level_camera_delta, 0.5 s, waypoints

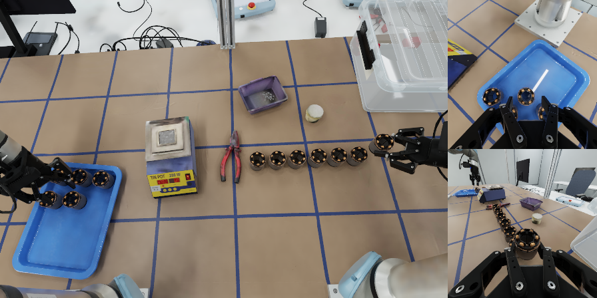R 421 701 317, -77 49 40, 45 -2 89, 51. L -516 702 187, 23 93 -29, -78 0 -63, 70. Camera 793, -5 91 41, 100 6 0

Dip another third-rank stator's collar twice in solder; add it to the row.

R521504496499507505460 L500500500500499500499
